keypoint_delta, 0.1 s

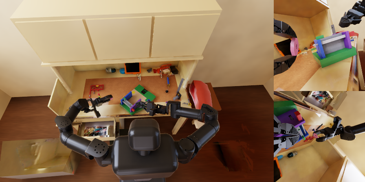R -12 1105 605, -91 21 35, 8 -74 67, 0. L -248 1138 691, 84 18 52, -29 95 14, 47. Camera 1249, -1 83 55, 100 1 0

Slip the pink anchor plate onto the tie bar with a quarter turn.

R499516465501492509506495511 L532528503496432525463513542
